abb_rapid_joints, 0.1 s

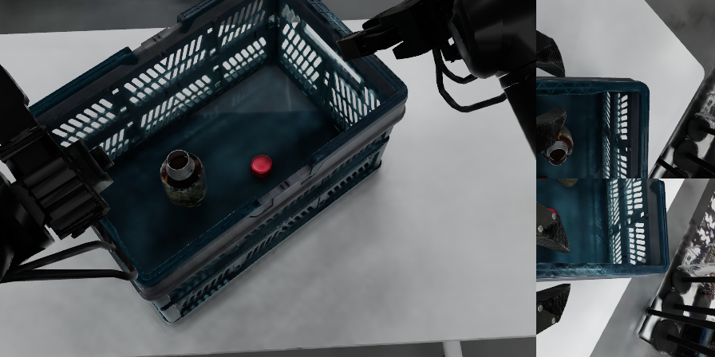R joints -52 -17 31 -71 -15 72 32, 663 -133 264, 45 39 -80, 57 -82 -7, 38. L joints -58 59 -79 -121 129 -12 84, 472 237 262, 42 21 -88, 57 -82 7, 38. Camera 155 15 976, 39 -2 -92, -5 -100 0
T_ROB_R: MoveAbsJ [-52.1,-16.7,30.7,-71.1,-14.6,72.2,31.6], vmax, fine, tool0;
T_ROB_R: g_MoveTo 38.4;
T_ROB_L: MoveAbsJ [-58.1,58.8,-79.3,-121.5,128.8,-11.6,84.3], vmax, fine, tool0;
T_ROB_L: g_MoveTo 38.4;

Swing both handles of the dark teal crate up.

T_ROB_R: MoveAbsJ [-51.9,-17.3,31.8,-70.1,-16.2,70.9,30.3], vmax, fine, tool0;
T_ROB_R: g_MoveTo 37.7;
T_ROB_L: MoveAbsJ [-57.4,58.4,-80.0,-120.9,128.1,-12.0,83.7], vmax, fine, tool0;
T_ROB_L: g_MoveTo 37.8;
